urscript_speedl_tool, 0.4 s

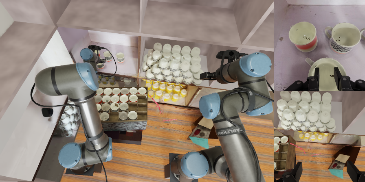R 378 648 452, 4 89 46, 100 -1 -7, 88. L -291 986 849, 4 84 54, 100 0 -8, 32. Camera 1056, 1 86 51, 100 -1 0

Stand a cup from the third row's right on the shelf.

speedl(in_tool([0.000, 0.000, 0.000, 0.00, 0.00, 0.00]), a=5) # right
rq_move(0) # right
speedl(in_tool([-0.001, 0.003, -0.002, 0.00, 0.00, 0.01]), a=5) # left
rq_move(75) # left
